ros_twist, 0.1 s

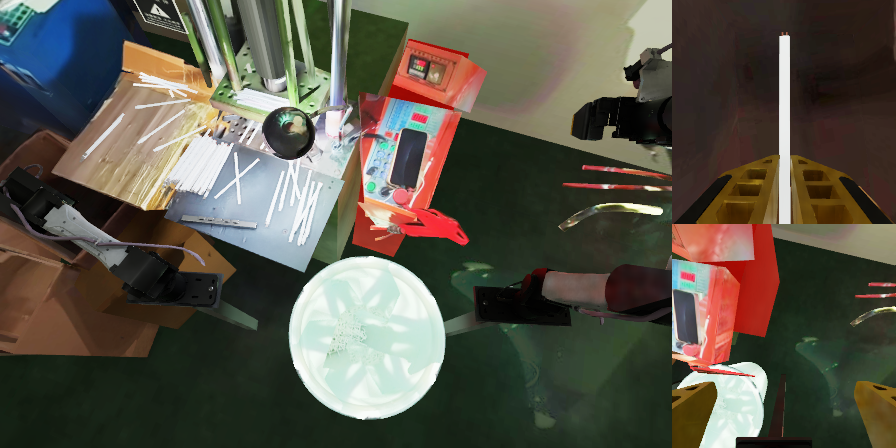R 269 -445 302, 47 1 -88, -1 -100 -1, 94. L 266 916 -245, 19 37 -91, 89 -46 0, 6. Camera -146 20 838, 36 2 -93, 5 -100 0

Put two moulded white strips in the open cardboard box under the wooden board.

right_twist: {linear: {x: 0.000, y: 0.000, z: 0.000}, angular: {x: 0.00, y: 0.00, z: 0.00}}
right_gripper: {position: 0.094}
left_twist: {linear: {x: 0.002, y: -0.002, z: -0.073}, angular: {x: 0.00, y: 0.00, z: 0.00}}
left_gripper: {position: 0.000}
